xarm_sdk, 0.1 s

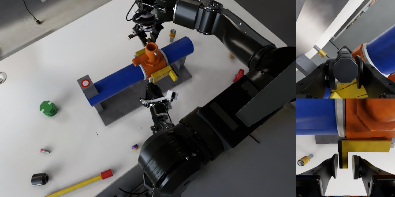R 419 -98 154, -7 -1 -100, 8 100 -2, 30. L 271 -10 98, 92 -38 -14, 36 61 70, 27. Camera -6 206 852, 30 -21 -93, -58 -82 0
right.set_servo_cartesian([418.8, -97.7, 153.7, -179.1, -4.0, 175.2])
right.set_gripper_position(305)
left.set_servo_cartesian([271.2, -9.7, 97.6, 101.3, 44.1, 75.6])
left.set_gripper_position(272)

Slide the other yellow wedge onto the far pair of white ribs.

right.set_servo_cartesian([418.9, -97.8, 153.8, -179.1, -4.0, 175.2])
right.set_gripper_position(312)
left.set_servo_cartesian([271.2, -4.5, 90.8, 103.0, 43.4, 77.2])
left.set_gripper_position(395)
